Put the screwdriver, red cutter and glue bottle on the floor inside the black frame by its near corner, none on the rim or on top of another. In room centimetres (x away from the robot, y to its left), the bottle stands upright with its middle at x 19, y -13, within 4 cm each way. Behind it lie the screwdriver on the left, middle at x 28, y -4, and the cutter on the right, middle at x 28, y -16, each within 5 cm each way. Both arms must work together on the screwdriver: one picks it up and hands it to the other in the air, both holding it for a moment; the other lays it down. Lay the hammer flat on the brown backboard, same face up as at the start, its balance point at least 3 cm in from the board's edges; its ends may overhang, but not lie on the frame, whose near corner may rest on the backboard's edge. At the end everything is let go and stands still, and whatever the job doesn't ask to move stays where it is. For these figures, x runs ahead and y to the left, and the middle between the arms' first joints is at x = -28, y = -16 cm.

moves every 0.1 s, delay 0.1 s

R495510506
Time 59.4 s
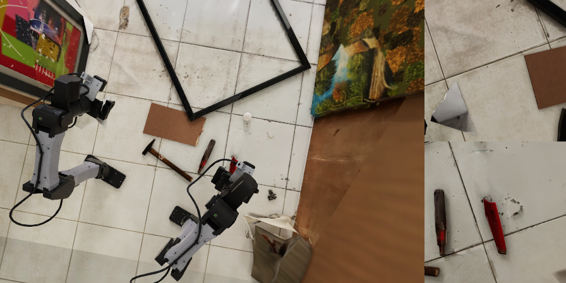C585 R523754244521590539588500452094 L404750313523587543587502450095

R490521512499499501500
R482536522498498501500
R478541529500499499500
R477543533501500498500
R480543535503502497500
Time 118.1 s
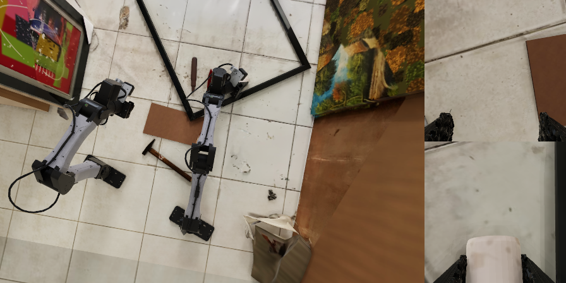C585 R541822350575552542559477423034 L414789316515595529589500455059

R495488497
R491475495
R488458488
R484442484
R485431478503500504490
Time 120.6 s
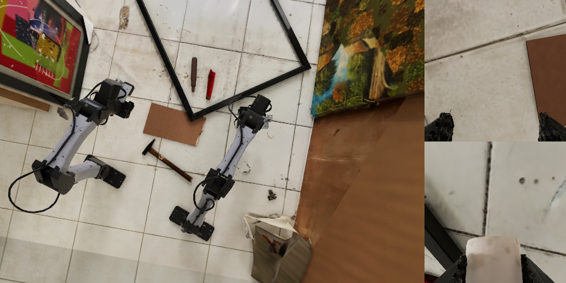C585 R533808301487597522485520403034 L414789316515595529589500455059

R477476484503519529490
R477476485503520529490
R477475487503520529490
R477481488503520529490
R477488489503520529490
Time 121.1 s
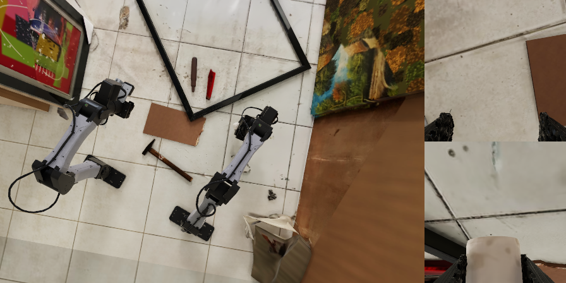C585 R528808292464590525455506411034 L414789316515595529589500455059

R481505495504515523490
R488518504507511515490
R495518513510506508490
R500513518512503503490
R503499521513502501490
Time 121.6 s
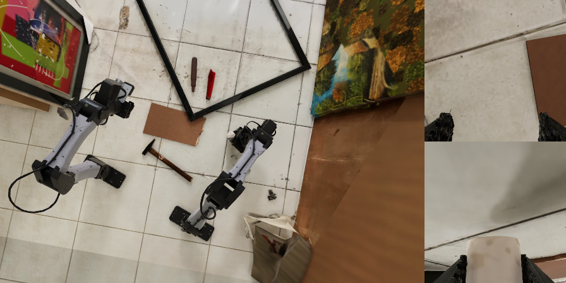C585 R523820285451583526443491419034 L414789316515595529589500455059

R502493519511501501490
R501489516509501502490
R500487514508500502490
R499487512507500503490
R498487512507500503490
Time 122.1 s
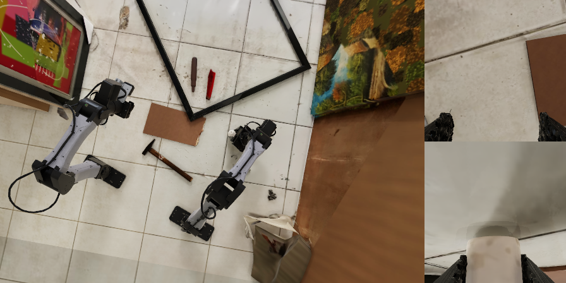C585 R524821287452583529442495419034 L414789316515595529589500455059

R499488511507500502490
R501489510506500501490
R502491508504500500490
R502493505
R501497502
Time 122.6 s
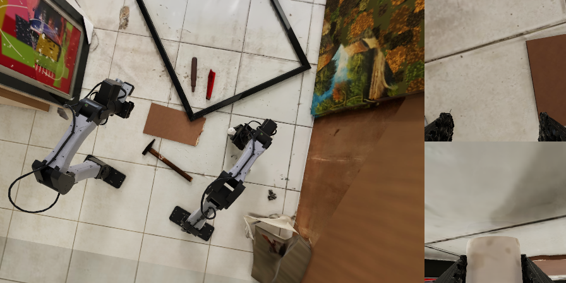C585 R523818290450580534442498419034 L414789316515595529589500455059

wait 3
R500503499
R500506499
R500507499
R500509498
R499512498
R499513497
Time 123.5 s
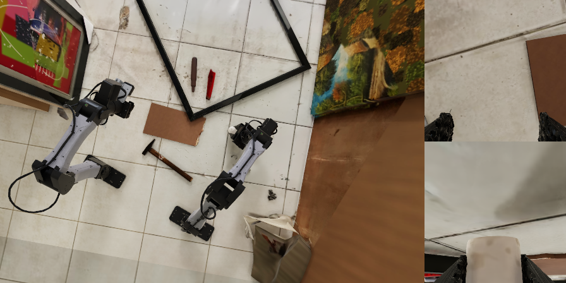C585 R524818291451580535442500419034 L414789316515595529589500455059

R498515496
R497516495
R496516494497500502490
R496516494497500502490
R496517494497500502490
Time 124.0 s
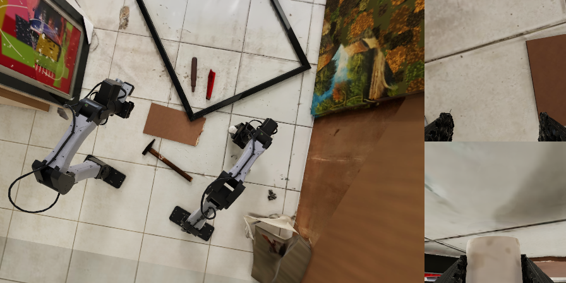C585 R524819292452580536442502419034 L414789316515595529589500455059

R496517494497500502490
R496517494497500502490
R496516494497500502490
R496516494497500502490
R496515494497500502490
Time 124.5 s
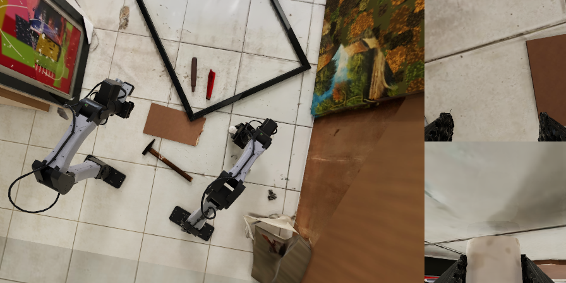C585 R524820292452580537442502419034 L414789316515595529589500455059

R496514494497500502490
R496514493496500502490
R496512494497500502490
R498510496497500502490
R498508497
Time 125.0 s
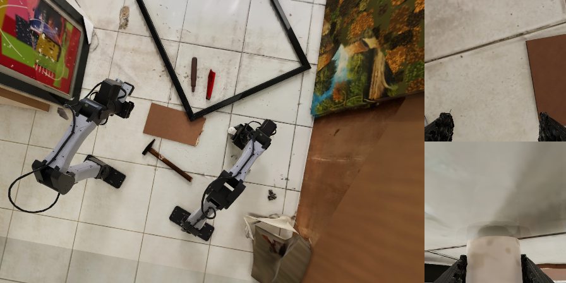C585 R524822290451580535442501419034 L414789316515595529589500455059

R499506498
R500505499
R500505498
R500500500500500500490
R500500500
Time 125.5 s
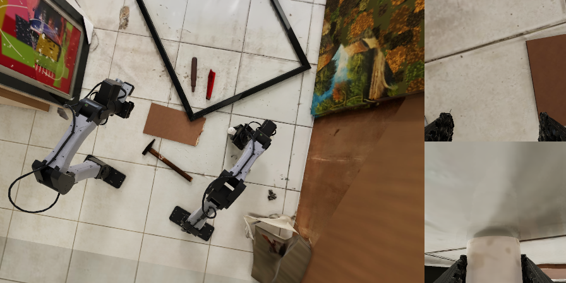C585 R523822291450579536441500419034 L414789316515595529589500455059

hold
hold
R501500499500500500537
R501500500500500500537
R501500500500500500531
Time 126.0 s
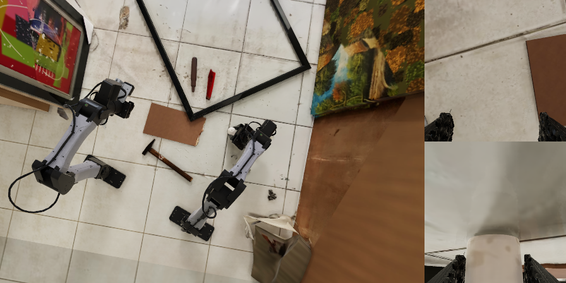C585 R523823290450579535441499419069 L414789316515595529589500455059

R500498500
R501496500
R501497500
R501497500
R500497501
R500497501
R502483500499501497500
R503469499497502494500
R503456498497498488500
R503443498498493482500
